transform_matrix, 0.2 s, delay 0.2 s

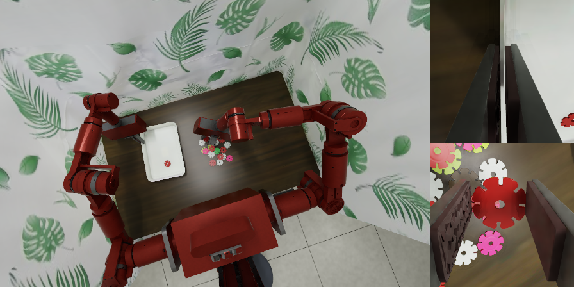R 344 -40 99, 1 34 -94, 41 86 31, 30. L 433 260 36, -35 -13 -93, -8 -98 16, 2. Camera 201 -28 926, 13 -5 -99, -30 -95 1
right matrix: -0.911 0.412 0.007 0.344 0.389 0.855 0.341 -0.040 0.135 0.314 -0.940 0.099; gripper: 0.030
left matrix: 0.932 -0.081 -0.352 0.433 -0.133 -0.983 -0.127 0.260 -0.336 0.165 -0.927 0.036; gripper: 0.002

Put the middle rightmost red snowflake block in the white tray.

right matrix: -0.921 0.389 0.004 0.349 0.360 0.848 0.388 0.001 0.148 0.359 -0.922 0.096; gripper: 0.024
left matrix: 0.932 -0.081 -0.354 0.433 -0.133 -0.983 -0.126 0.261 -0.337 0.164 -0.927 0.036; gripper: 0.000
